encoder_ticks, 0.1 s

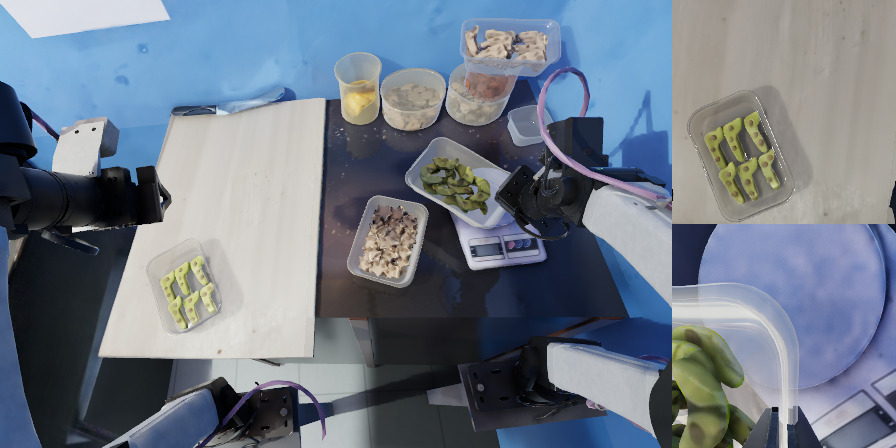R joints -12 75 41 -30 -8 39, 296 -287 106, 47 4 -88, -65 -65 -38, 3. L joints 13 74 90 -79 6 12, 273 297 318, 48 1 -88, 0 -100 -1, 90. Camera -2 1 703, 46 5 -89, -11 -99 -11
1917,2899,2519,1711,1963,2490,3,2195,2887,3076,1152,2113,2183,90

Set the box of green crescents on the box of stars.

2015,2864,2490,1680,1986,2518,0,2195,2887,3076,1152,2113,2183,90
